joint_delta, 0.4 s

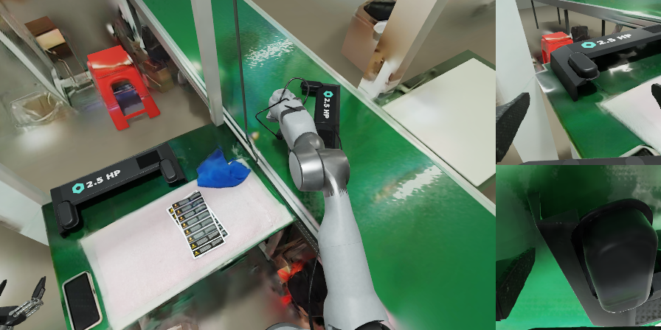R joints -132 -68 22 39 81 -42 -68, 561 -569 35, -21 -37 -90, 54 -81 21, 99. L joints -40 5 89 -95 -82 -7 26, 568 427 148, 86 -44 -25, -45 -89 1, 99. Camera 132 -33 939, 46 -28 -84, -52 -85 0

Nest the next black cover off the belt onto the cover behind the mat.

R486481435499573524514497 L500500500500500500500501
